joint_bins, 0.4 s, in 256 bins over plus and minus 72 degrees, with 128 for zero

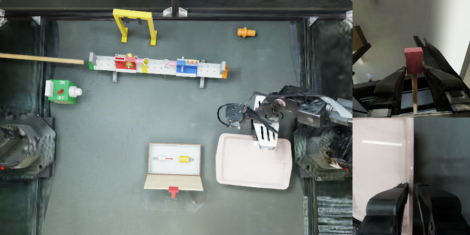R joints -29 -9 49 25 58 -37, 30 -240 60, -36 7 -93, 93 -8 -37, 6. L joints 135 14 14 -4 60 -40, 292 734 69, 6 -2 -100, 99 -8 6, 30. Camera -1 4 897, 10 -1 -99, 0 -100 1

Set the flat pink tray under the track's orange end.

93 133 108 118 153 103 0 128 128 128 128 128 128 0
